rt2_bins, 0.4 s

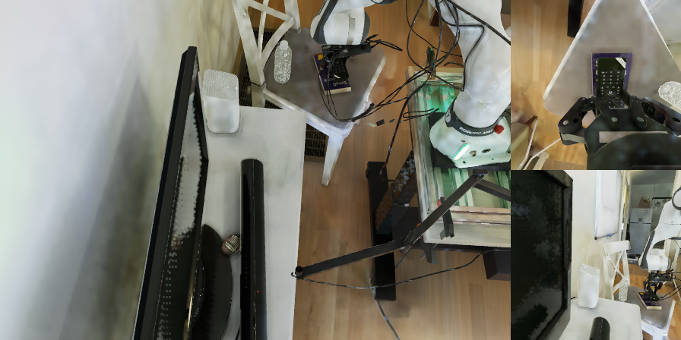R 278 -478 -64, -1 -2 -100, 97 24 -1, 54. Camera 520 712 1296, 3 -46 -89, -100 -7 1

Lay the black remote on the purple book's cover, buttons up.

0 128 127 119 127 128 129 214
